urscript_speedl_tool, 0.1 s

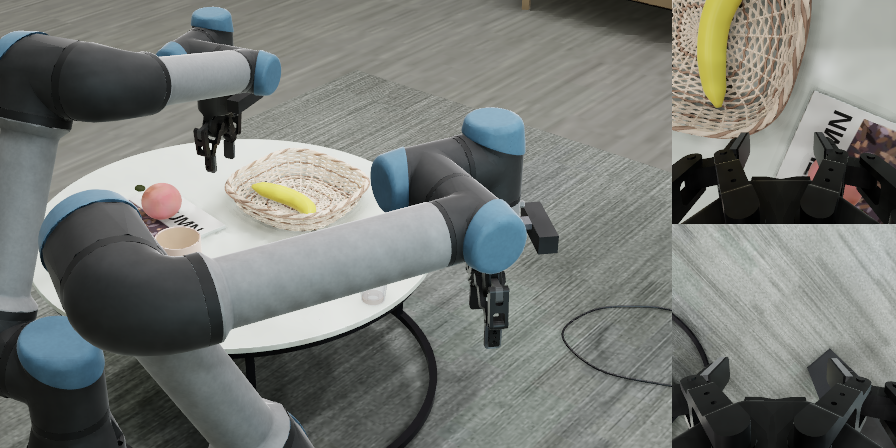R 200 865 1230, 3 100 0, 10 0 -99, 85. L -229 993 1976, 0 100 1, -46 1 -89, 58. Camera 1120, 0 50 87, 100 0 0

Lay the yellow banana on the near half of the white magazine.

speedl(in_tool([0.000, 0.000, 0.000, 0.00, 0.00, 0.00]), a=5) # right
rq_move(0) # right
speedl(in_tool([0.160, -0.172, -0.017, -0.03, 0.01, 0.50]), a=5) # left
rq_move(81) # left
